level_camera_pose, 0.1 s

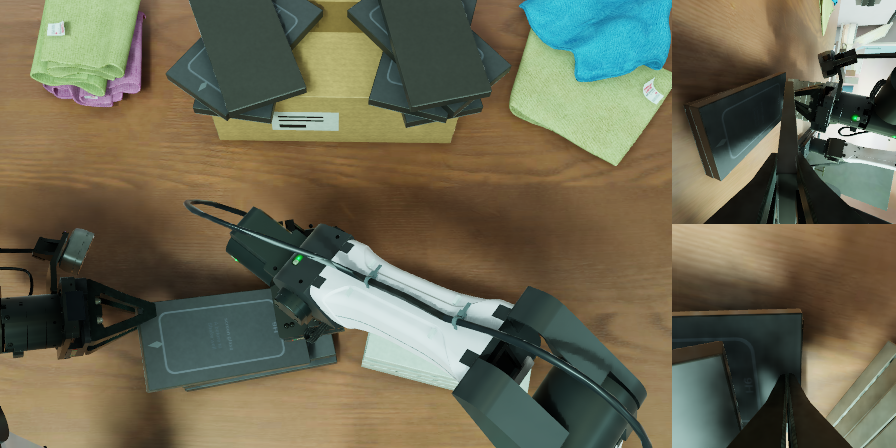R -21 864 200, -1 100 8, 98 0 19, 0. L -218 782 182, 89 42 19, 41 -91 7, 12. Camera 904, 0 94 35, 100 0 0
R495716300499600508598500519000 L445696296589542519541409507012

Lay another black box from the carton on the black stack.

R495717300498600508598500518000 L446697296589542518541409508000
